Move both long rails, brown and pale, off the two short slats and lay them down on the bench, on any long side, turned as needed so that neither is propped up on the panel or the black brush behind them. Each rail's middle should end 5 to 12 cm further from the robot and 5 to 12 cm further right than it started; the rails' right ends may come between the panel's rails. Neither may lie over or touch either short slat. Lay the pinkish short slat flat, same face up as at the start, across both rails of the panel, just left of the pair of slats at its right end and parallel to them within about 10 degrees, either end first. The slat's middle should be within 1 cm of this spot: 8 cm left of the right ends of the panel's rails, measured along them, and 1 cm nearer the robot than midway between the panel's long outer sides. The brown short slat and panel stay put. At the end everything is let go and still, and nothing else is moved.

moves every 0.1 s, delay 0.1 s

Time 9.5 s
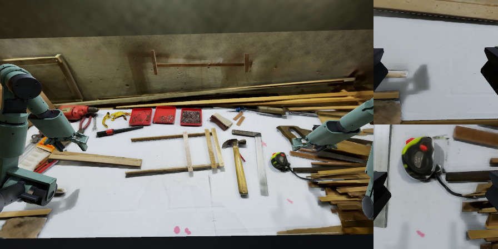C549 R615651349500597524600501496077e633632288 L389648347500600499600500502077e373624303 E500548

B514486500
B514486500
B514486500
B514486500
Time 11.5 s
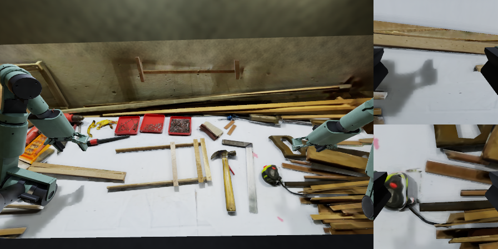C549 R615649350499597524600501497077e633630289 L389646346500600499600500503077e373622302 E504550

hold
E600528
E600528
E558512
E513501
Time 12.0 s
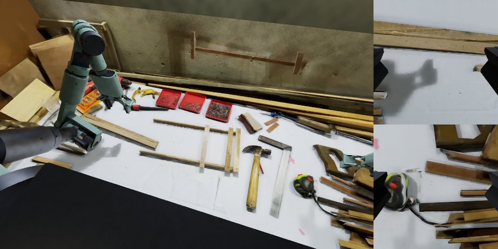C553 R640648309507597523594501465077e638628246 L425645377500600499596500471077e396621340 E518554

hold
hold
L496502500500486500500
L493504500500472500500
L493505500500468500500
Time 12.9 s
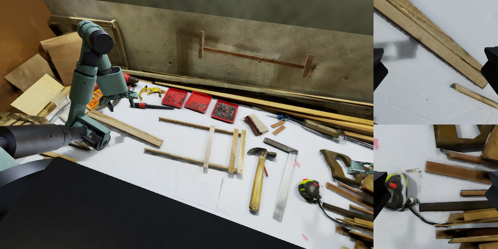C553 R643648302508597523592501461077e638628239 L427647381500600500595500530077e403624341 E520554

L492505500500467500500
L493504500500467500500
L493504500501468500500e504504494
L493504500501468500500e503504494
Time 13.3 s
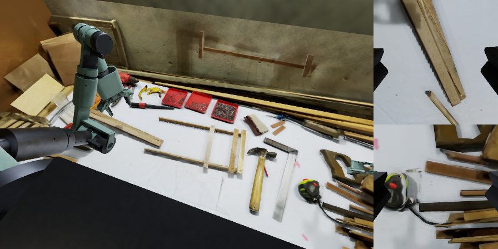C553 R643648302508597523592501461077e638628239 L423649381501600500565499576077e407626338 E520554

L492505500500468500500
L496503501500482500500
L499501500500496500500
hold
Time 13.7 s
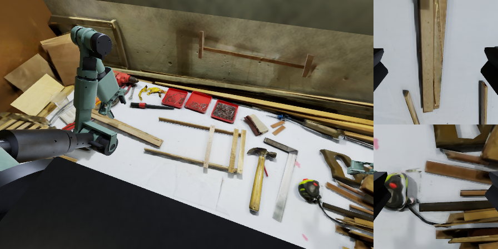C553 R643648302508597523592501461077e638628239 L421651381500600500541499591077e408628335 E520554

hold
L496514499502501499462
L492528498505501499462
L487541496506501499470
L486548496507501498489
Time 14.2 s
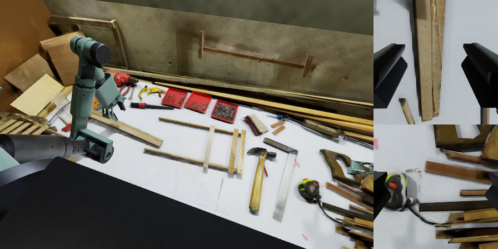C553 R643648302508597523592501461077e638628239 L419661381503600507542493590033e403632325 E520554

L487542495506501499506
L489532495505501500500
L494516497
L498505497
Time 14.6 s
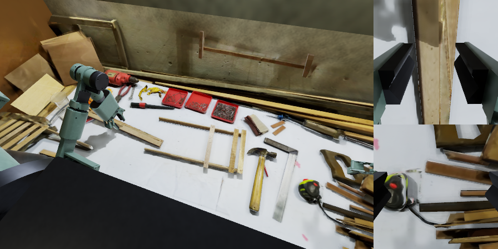C553 R643648302508597523592501461077e638628239 L414674379504599514543486589037e395637311 E520554

hold
hold
hold
L502507500
L504514499500499499500
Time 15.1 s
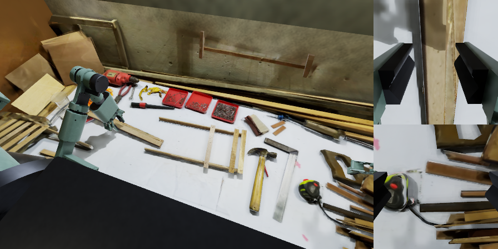C553 R643648302508597523592501461077e638628239 L415675380504599515543485589037e395638309 E520554

L504515498
L503512499
L501509499
L500508499
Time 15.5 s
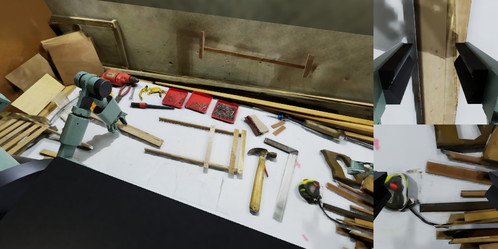C553 R643648302508597523592501461077e638628239 L416680379505599514542485589037e395638306 E520554

L500504500
hold
L500500500499500500484
L500501500499500500484
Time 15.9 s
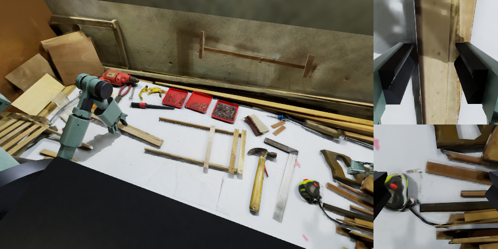C553 R643648302508597523592501461077e638628239 L416681379505599514542485590035e395638305 E520554

L500500500500500500488
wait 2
L501500500500500500495
L501488500500500500505
L500476500
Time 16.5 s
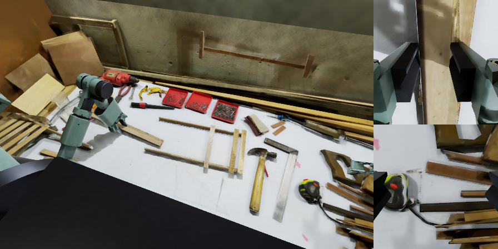C553 R643648302508597523592501461077e638628239 L416680379504599513542486590026e396638307 E520554

L505474502
L510477503
L507487503
L502496502
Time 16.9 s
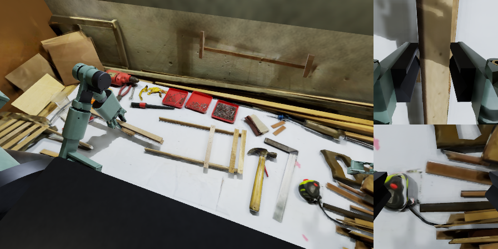C553 R643648302508597523592501461077e638628239 L419671380504599514542486590026e398637312 E520554

hold
hold
L514500503499500500500
L528500507498500501500
L543499512497501500500
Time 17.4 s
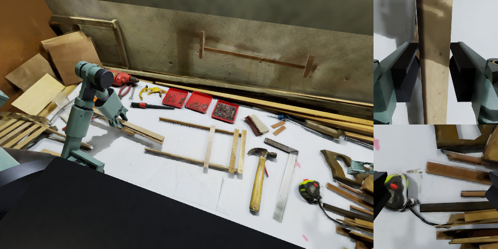C553 R643648302508597523592501461077e638628239 L424671381504599512542487590026e403636315 E520554

L551499514497501500500
L545504512498501500500
L537510510498501500500
L519520505
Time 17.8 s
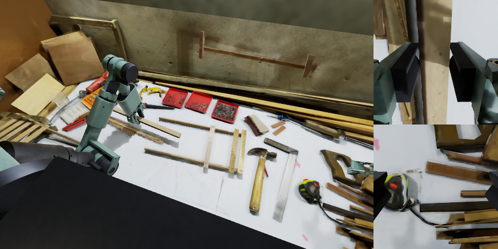C553 R643648302508597523592501461077e638628239 L440672385504600508543491590026e412634321 E520554

L506526502e488503493
L500524499e484504493
L499518499
L500509500
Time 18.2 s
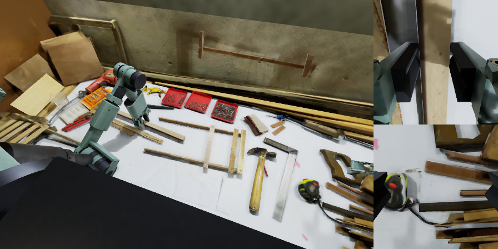C553 R643648302508597523592501461077e638628239 L444681386504600508543492590026e411634320 E520554

L499502500
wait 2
L500501500
L500502500
L500502500
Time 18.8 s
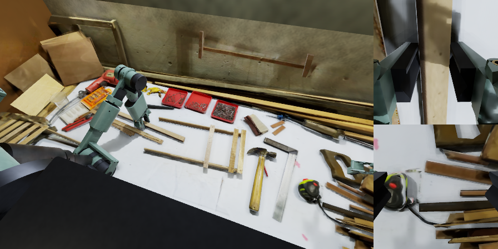C553 R643648302508597523592501461077e638628239 L444683386504600508543491590026e410635319 E520554

L501502500
L500502500e492499502
Le491499502
L500500500
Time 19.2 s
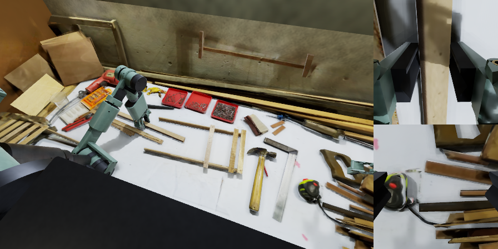C553 R643648302508597523592501461077e638628239 L444683386504600508543491590026e409635319 E520554

hold
L500499500
L499498500
hold
hold
L500501500
L500502500
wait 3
L500499500
L500498500
hold
L500499500500500500514
L500499500500500500510
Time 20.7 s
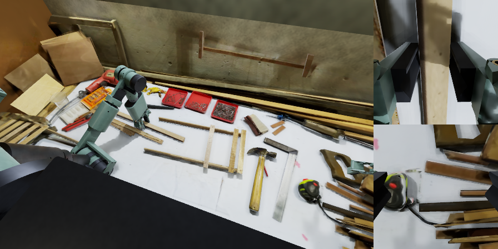C553 R643648302508597523592501461077e638628239 L443683386504600508543492590027e409635320 E520554

L500499500500500500507
hold
hold
L500499500
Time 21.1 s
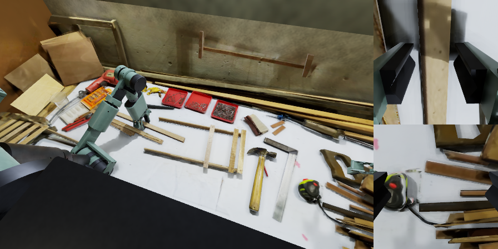C553 R643648302508597523592501461077e638628239 L443683386504600507543492590036e408634321 E520554

L498485500499500501500e497495512
L495470500498500502500e500491522
L476472504497500502500
L459480506496500502500
L447490507495500503500
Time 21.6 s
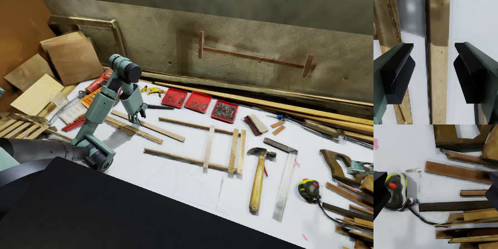C553 R643648302508597523592501461077e638628239 L437674387501600504544496590036e406632327 E520554

L444498508496500503500
L443502508496500503500
L443504506496500503500
L459510505497499502500
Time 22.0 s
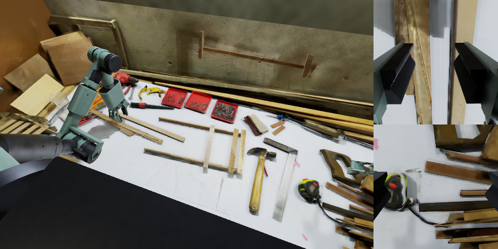C553 R643648302508597523592501461077e638628239 L411673390496600497545504589036e392629331 E520554

L475516503
L490511501
L497503500
hold
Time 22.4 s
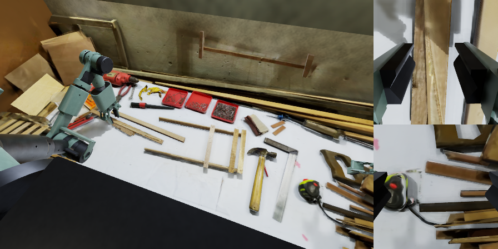C553 R643648302508597523592501461077e638628239 L404677391496600495543506590036e386628330 E520554

hold
L501506501
L501512502500501501500
L500511501
L500508500
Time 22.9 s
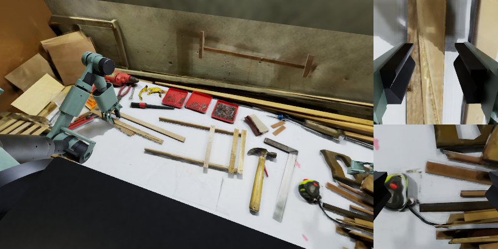C553 R643648302508597523592501461077e638628239 L405680392495600496544506590036e387628330 E520554

L500504500
hold
L500500500500500500483
L499500500500500500483
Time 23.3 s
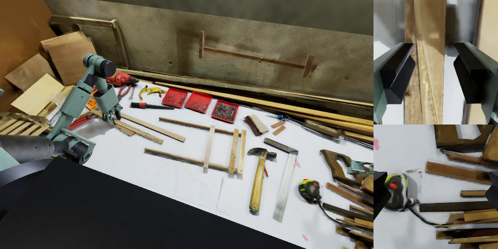C553 R643648302508597523592501461077e638628239 L405681392495600496544506590033e386629329 E520554

L500500500500500500490
hold
hold
hold
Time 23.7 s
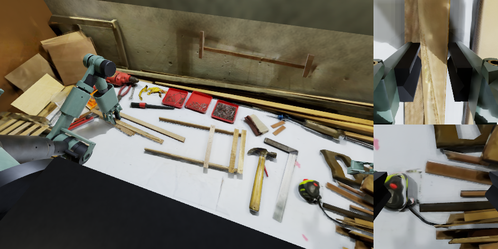C553 R643648302508597523592501461077e638628239 L405682392495600496544506589023e387628330 E520554

L500488500500500500506
L501476500
L506474501
L510477501
L507487501
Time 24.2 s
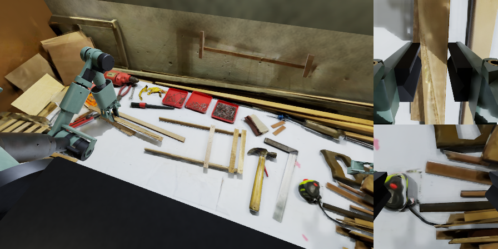C553 R643648302508597523592501461077e638628239 L406674391495600495544507590023e388627332 E520554

L502496501
hold
hold
L517500504501500499500
L534500509502499498500
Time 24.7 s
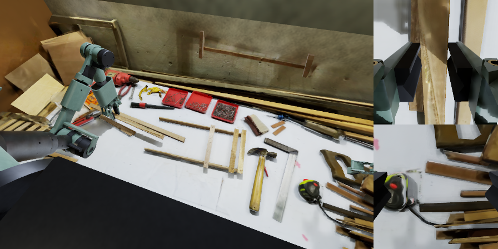C553 R643648302508597523592501461077e638628239 L408671392495600496544506590023e391627334 E520554

L549499513502499497500
L557499515503499496500
L552504514503500496500
L542510511502500497500
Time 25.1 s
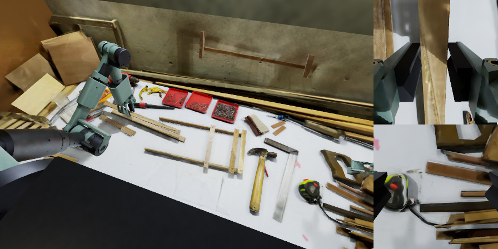C553 R643648302508597523592501461077e638628239 L428672397500600499543501590023e401626337 E520554

L522519506
L507525501
L500520499
L500513499
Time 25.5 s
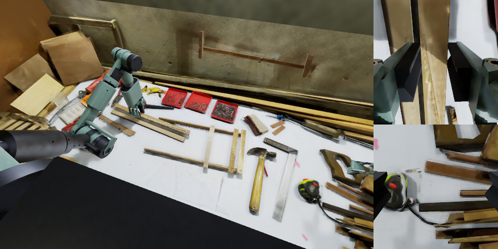C553 R643648302508597523592501461077e638628239 L436680399502600500542499591023e406627336 E520554

L500506500500500500514
L500502500500500500512
L500500500500500500509
hold
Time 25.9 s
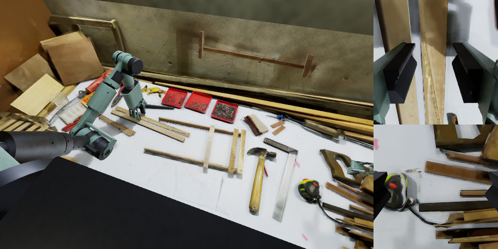C553 R643648302508597523592501461077e638628239 L436681399502600500543499591034e406628335 E520554

L500499500
L500499500
L499486500500501500500
L497474499500502500500
L483474493501504500500
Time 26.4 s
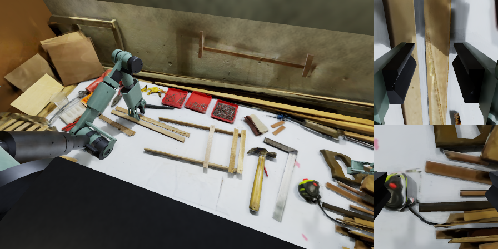C553 R643648302508597523592501461077e638628239 L436678398501600500543499590034e405627335 E520554

L469478486500505500500
L458491481500504501500
L453500480500504501500
L452507478499504500500
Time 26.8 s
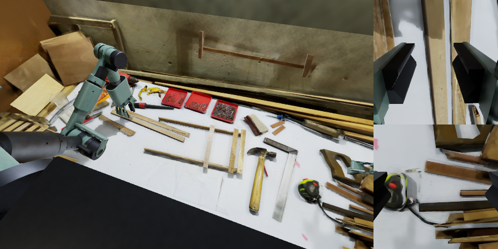C553 R643648302508597523592501461077e638628239 L420671392501600501550499586034e395628332 E520554

L455509480500504500500
L469514486
L483518492
L493511496
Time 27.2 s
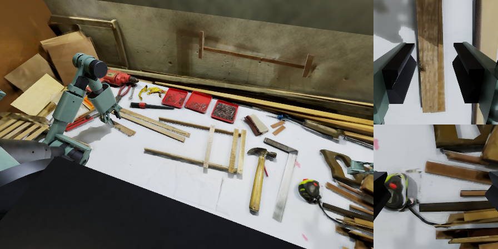C553 R643648302508597523592501461077e638628239 L407677386501600501553498584034e384630324 E520554

L498503498
hold
hold
L500507501
L501514501501500499500
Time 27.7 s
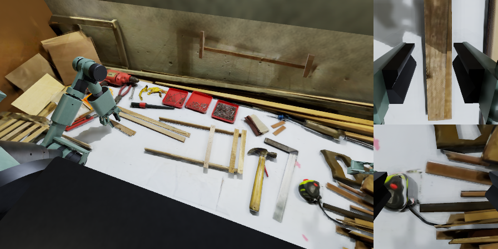C553 R643648302508597523592501461077e638628239 L407679386501600501554498584034e383631322 E520554

L501513501
L500509500
L500504500
hold
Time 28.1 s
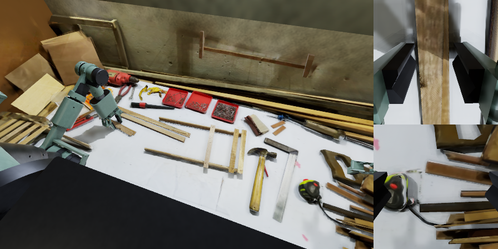C553 R643648302508597523592501461077e638628239 L407683386502600502553497584034e382632320 E520554

L499500500500500500484
L499500500500500500484
L500500499500500500489
hold
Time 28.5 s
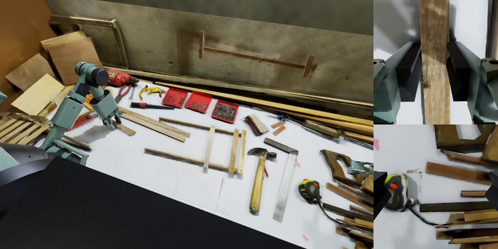C553 R643648302508597523592501461077e638628239 L407683386502600502554497584022e382632320 E520554

hold
hold
L500488500500499500507
L501476500
L506474500
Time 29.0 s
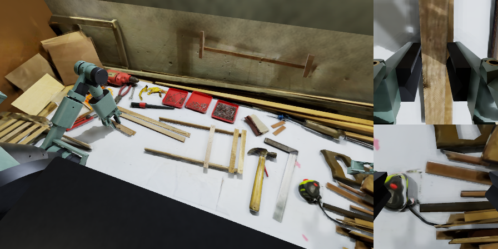C553 R643648302508597523592501461077e638628239 L407678386502600501553498585022e383631321 E520554

L510477498
L506487499
L502496500
hold
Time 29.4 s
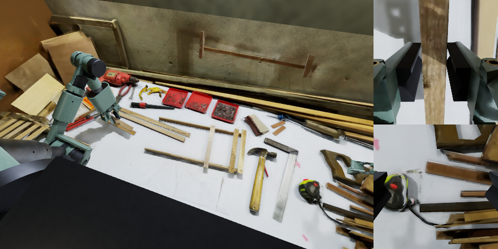C553 R643648302508597523592501461077e638628239 L409672386502600502553497585022e386631325 E520554

hold
L515497496500505500500
L530494491500509500500
L543493487500512500500
L550493485500514500500
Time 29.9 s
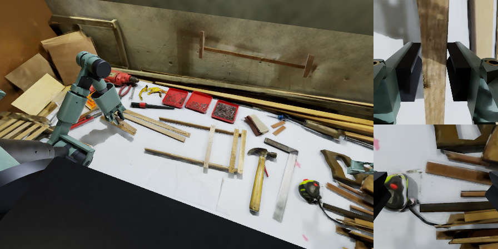C553 R643648302508597523592501461077e638628239 L419671382502600501562498579022e391631325 E520554

L554494485500515500500
L555495484500515500500
L555497484500515500500
L555498484500516500500
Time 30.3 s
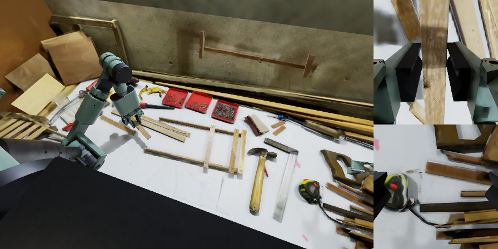C553 R643648302508597523592501461077e638628239 L439669376502600501576498565022e402631327 E520554

L555499484500516500500
L556499484500515500500
L556499484500515500500
L556499484500515500500
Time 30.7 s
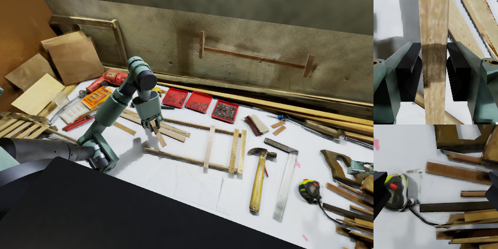C553 R643648302508597523592501461077e638628239 L465669368502600500590499544022e417630328 E520554

L556499484500515500500
L555499484500515500500
L556499484500515500500e528487510
L556499483500516500500e527484513
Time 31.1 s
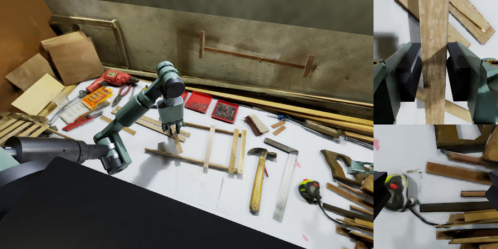C553 R643648302508597523592501461077e638628239 L485669362501600500597499526022e430626329 E520554

L555499484500516500500
L555499484500515499500
L556499484500515499500
L556499484500515500500e534474512
